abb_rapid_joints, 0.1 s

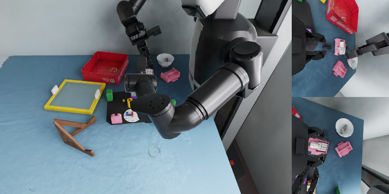R joints -133 -38 156 -104 -2 -58 49, 268 -258 96, -39 -5 -92, -12 99 -1, 57. L joints 105 145 83 -115 59 29 -13, 319 -141 47, -7 -78 -62, -100 9 0, 24. Camera 315 703 724, -1 -73 -68, -100 1 0
T_ROB_R: MoveAbsJ [-133.4,-38.0,155.8,-103.8,-1.9,-58.3,48.8], vmax, fine, tool0;
T_ROB_R: g_MoveTo 57.0;
T_ROB_L: MoveAbsJ [105.3,144.7,83.4,-114.6,59.4,29.4,-13.4], vmax, fine, tool0;
T_ROB_L: g_MoveTo 24.1;

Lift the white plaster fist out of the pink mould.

T_ROB_R: MoveAbsJ [-134.1,-38.6,156.7,-102.9,-3.9,-56.6,48.7], vmax, fine, tool0;
T_ROB_R: g_MoveTo 58.0;
